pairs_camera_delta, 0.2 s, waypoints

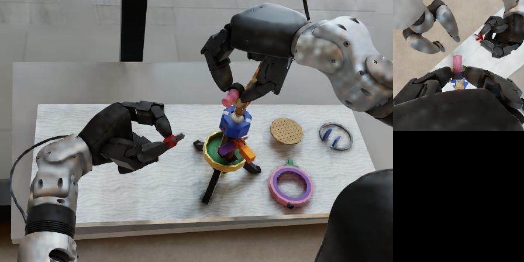R 51 -51 661, -28 78 56, -83 -49 26, 18, tips -19 86 122, -17 112 114, -53 60 56. L -41 16 702, 90 23 -37, 41 -76 51, 10, tips 1 73 125, 0 90 128, 42 40 58. Camera 780, 14 -61 -78

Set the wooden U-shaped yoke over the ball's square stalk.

R: position x=+0 y=+2 z=+2 rotation rx=+0.1 ry=+0.0 rz=+0.1 grip=-18 middle middle_x=+0 middle_y=+0 middle_z=+0 | L: position x=+0 y=+0 z=+0 grip=-10 index index_x=+0 index_y=+0 index_z=+0
